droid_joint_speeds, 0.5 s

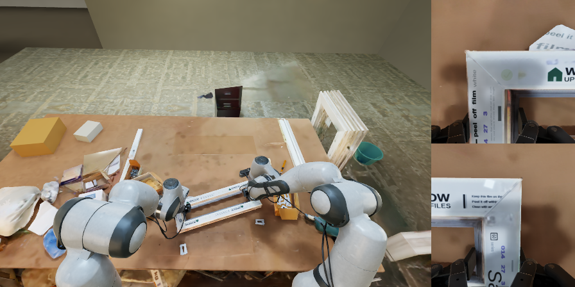R joints -16 30 29 -123 -25 146 11, 545 -216 44, -1 0 -100, 33 -94 0, 56. L joints -12 11 -5 -149 2 160 -37, 416 216 46, -1 -1 -100, 30 -95 0, 58. Camera -49 50 1151, 69 -4 -73, -3 -100 2

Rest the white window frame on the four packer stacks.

[-0.11, -0.27, 0.07, -0.46, 0.04, 0.22, 0.01, 0.83, -0.09, -0.21, -0.07, -0.35, -0.03, 0.14, -0.14, 0.80]
